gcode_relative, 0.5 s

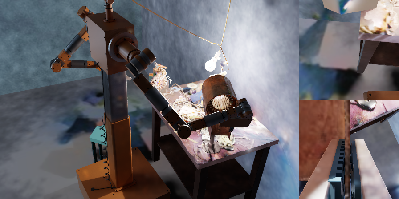R 439 -596 292, 21 33 -92, 85 -52 0, 3. L 265 390 191, 76 0 -65, 0 -100 0, 88. Base. Camera -624 -1557 1426, 40 72 -56, 87 -49 0

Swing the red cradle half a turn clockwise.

T1 G91 G1 X-19.4 Y5.5 Z0.3 A0.5 B-0.1 C-6.1 S0.0
